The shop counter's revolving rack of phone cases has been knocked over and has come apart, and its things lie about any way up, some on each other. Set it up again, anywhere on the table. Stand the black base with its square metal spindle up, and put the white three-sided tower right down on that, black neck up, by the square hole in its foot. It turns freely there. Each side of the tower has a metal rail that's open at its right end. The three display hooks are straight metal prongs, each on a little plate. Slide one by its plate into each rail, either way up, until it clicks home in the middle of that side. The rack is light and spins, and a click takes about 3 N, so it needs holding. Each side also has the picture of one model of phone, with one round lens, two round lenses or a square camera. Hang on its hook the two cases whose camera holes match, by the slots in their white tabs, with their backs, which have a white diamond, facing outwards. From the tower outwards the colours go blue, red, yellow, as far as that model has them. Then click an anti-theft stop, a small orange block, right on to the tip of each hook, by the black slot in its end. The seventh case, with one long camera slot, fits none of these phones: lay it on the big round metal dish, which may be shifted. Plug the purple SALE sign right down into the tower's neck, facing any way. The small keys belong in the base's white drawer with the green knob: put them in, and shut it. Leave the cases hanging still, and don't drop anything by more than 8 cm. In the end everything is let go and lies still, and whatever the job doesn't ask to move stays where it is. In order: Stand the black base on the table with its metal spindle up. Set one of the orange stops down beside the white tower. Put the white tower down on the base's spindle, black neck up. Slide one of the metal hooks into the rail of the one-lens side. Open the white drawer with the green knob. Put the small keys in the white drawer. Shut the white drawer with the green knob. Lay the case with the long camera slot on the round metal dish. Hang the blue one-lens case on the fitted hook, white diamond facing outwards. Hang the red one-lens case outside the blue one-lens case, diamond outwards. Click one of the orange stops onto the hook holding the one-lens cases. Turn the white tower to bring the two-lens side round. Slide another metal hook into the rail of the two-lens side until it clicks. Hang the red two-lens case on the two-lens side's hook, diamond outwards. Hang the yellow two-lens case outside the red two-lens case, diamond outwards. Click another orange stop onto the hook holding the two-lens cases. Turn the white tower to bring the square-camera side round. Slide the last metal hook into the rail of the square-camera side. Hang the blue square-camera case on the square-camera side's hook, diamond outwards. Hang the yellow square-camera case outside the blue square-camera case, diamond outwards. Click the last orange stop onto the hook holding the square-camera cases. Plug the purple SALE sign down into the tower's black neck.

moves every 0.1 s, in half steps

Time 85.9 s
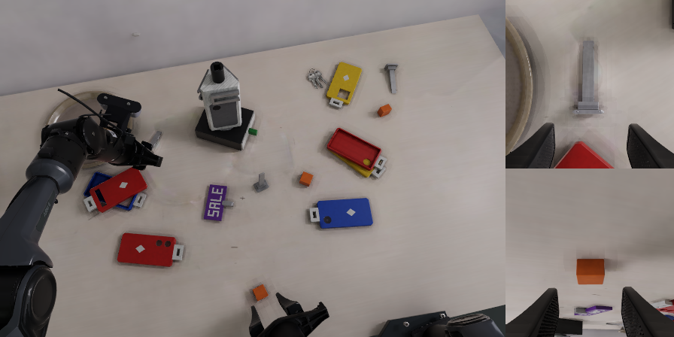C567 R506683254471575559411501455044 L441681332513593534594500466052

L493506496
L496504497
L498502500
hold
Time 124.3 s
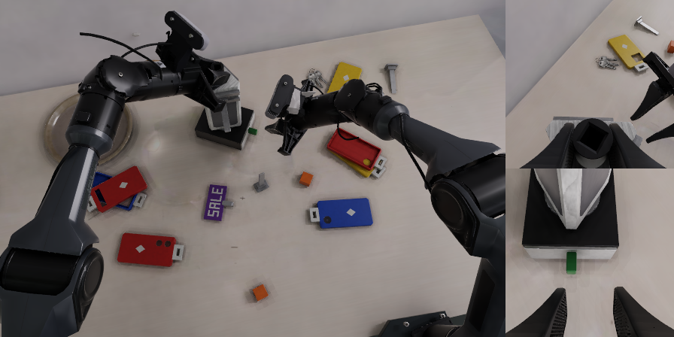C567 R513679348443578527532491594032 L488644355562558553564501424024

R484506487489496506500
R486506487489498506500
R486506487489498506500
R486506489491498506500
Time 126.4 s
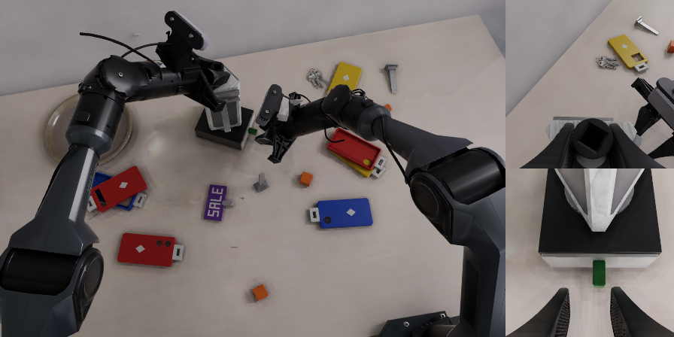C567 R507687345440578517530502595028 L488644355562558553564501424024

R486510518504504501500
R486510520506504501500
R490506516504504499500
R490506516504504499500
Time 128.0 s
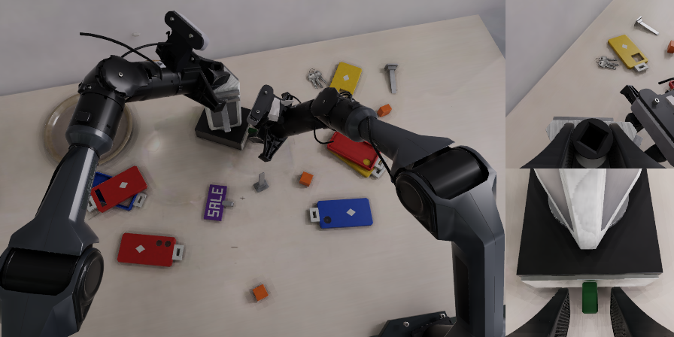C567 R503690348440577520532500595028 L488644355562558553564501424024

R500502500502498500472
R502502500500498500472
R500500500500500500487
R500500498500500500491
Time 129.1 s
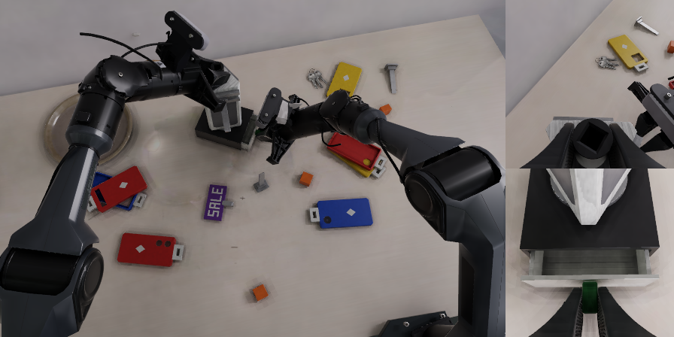C567 R508690347440577521532500595010 L488644355562558553564500424024

R553502480
R540502486
R537502487
R535502489
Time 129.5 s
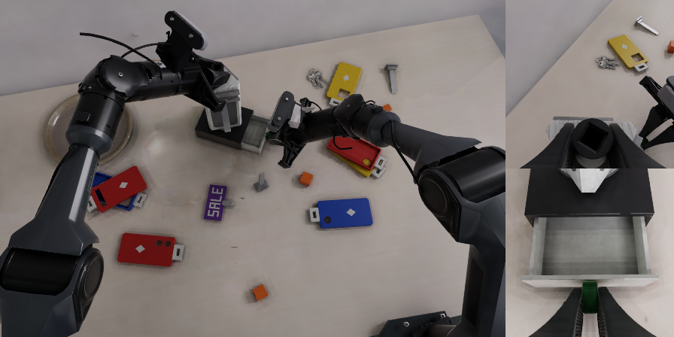C567 R514690345440577521532500595010 L488644355562558553564500424024

R537502487
R529502490
R526502491
R526502491
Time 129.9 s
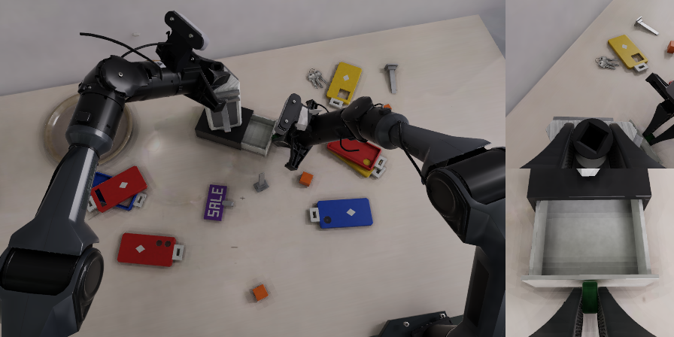C567 R517690344440577521532499595010 L488644355562558553564500424024

R528502492
R529502490
R529502490
R526502491
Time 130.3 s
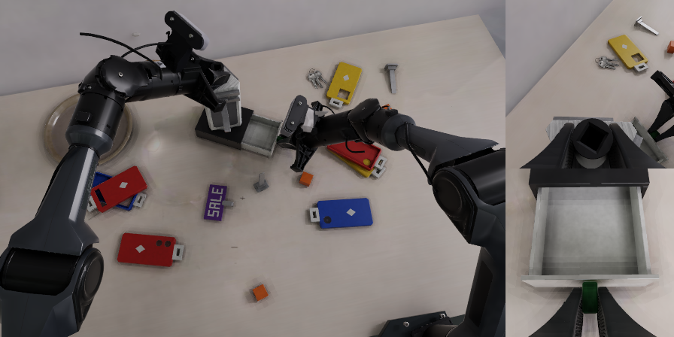C567 R520690343440577521532499595010 L488644355562558553564500424024

R520500494
R515500495
R513500497
R513500497
R511500496
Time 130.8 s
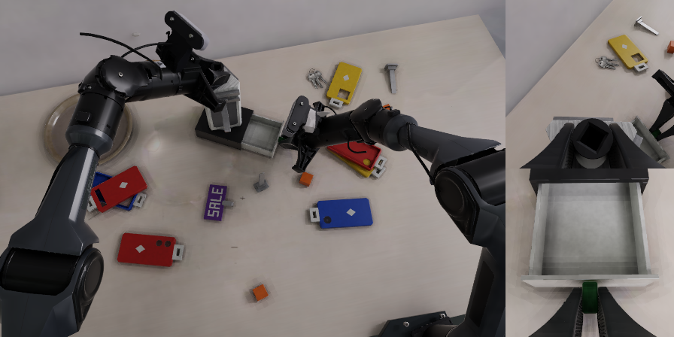C567 R520690342440577521532499595010 L488644355562558553564500424024

R511500496
R509500496
R507500497
hold
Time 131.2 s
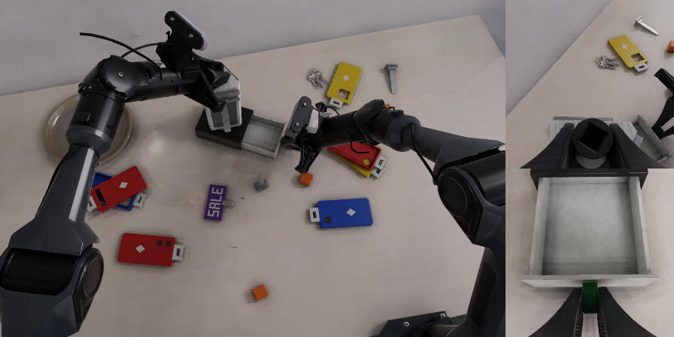C567 R522690342440577521532499595010 L488644355562558553564500423024

hold
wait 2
R500500500498500500540
R500500500500500500540
R498500500500500500538
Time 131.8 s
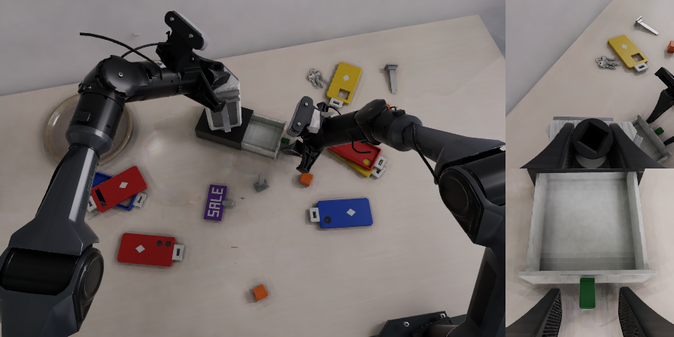C567 R522691342440578521532500595046 L488644355562558553564500423024

R494500499500498500518
R494498501
R494498499
R494498501
R494498501
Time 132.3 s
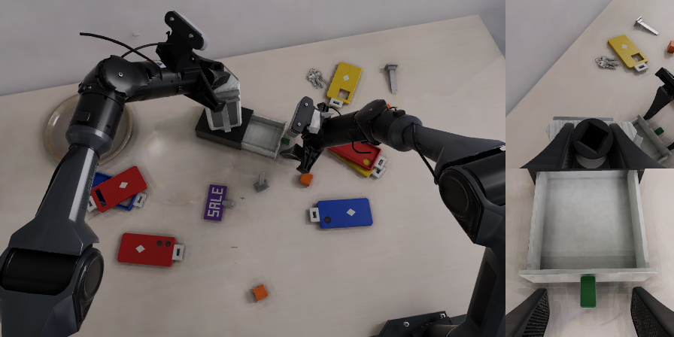C567 R523691342440578521533500595057 L488644355562558553564500423024

R505488497
R514480493
R523466488
R534456485
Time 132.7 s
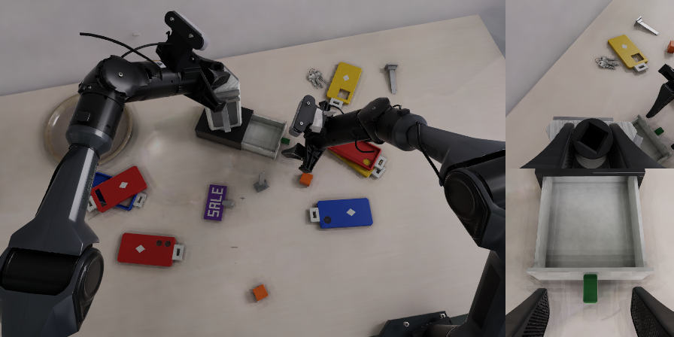C567 R524687341440577521531499595057 L488644355562558553564500423024

R549448490498504500500
R560446496496508497500
R561460523495520495500
R559476549493530492500
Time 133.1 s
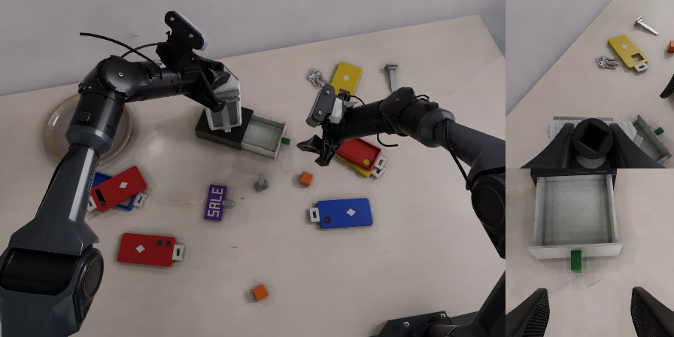C567 R532680342443579523537500593057 L488644355562558553564500423024

R545486550495528493500
R540494563497532493500
R537506575497536493500
R534510572499534494500
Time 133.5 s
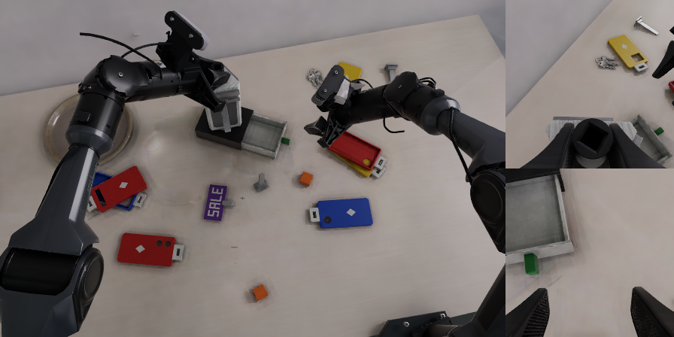C567 R537679351450581529552501586057 L488644355562558553564500423024

R535512579501538496500
R535510585503540496500
R530508580502536498500
R528508581504538501500
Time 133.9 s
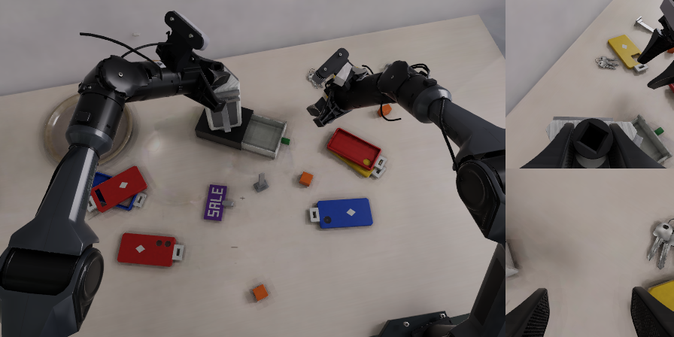C567 R541680363457582538567501574057 L488644355562558553564500423024

R525508579508536502500
R523508576508534502500
R517504555506524501500
R513502546506520501500
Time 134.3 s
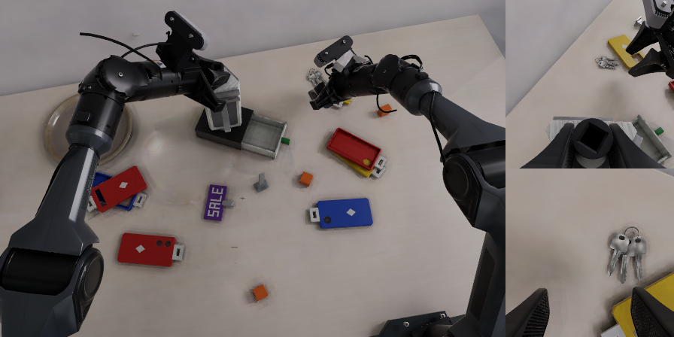C567 R543682372463581545578500563057 L488644355562558553564500423024

R510500541508518502500
R508500540510516502500
R508500539507514504500
R507498534508512502500
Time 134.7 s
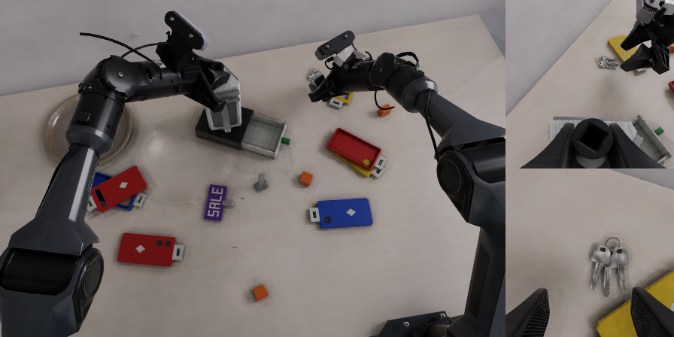C567 R544682377466580549582500557057 L488644355562558553564500423024

R506498530506512501500
R506498528508512502500
R506498528508510502500
R505498527508510502500
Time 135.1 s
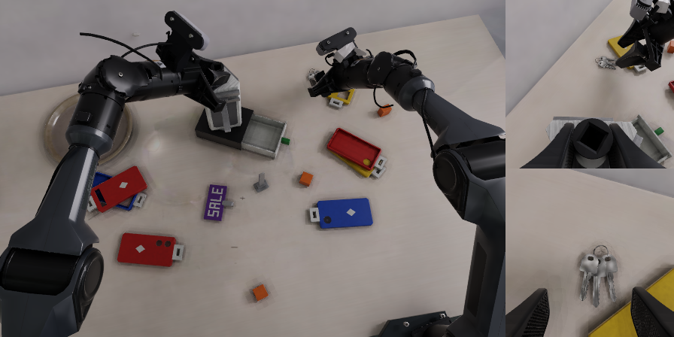C567 R545683380467579552585500552057 L488644355562558553564500423024

R504496521506508501500
R503496515504506501500
R502496511
R502496509
